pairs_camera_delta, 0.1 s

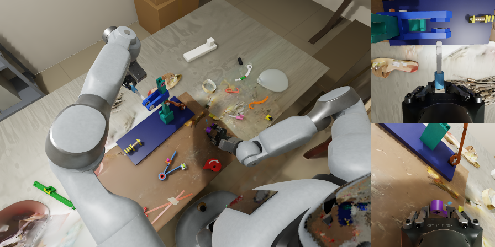R 125 36 1023, -43 -31 85, 34 -93 -16, 38. L -238 -160 864, -15 25 96, -72 64 -28, 20. Camera 960, 0 -44 -90

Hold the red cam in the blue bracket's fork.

R: position x=+12 y=+8 z=-24 rotation rx=-0.1 ry=+0.0 rz=+0.0 grip=+1 | L: position x=+0 y=+0 z=+0 rotation rx=+0.0 ry=+0.0 rz=-0.1 grip=-20
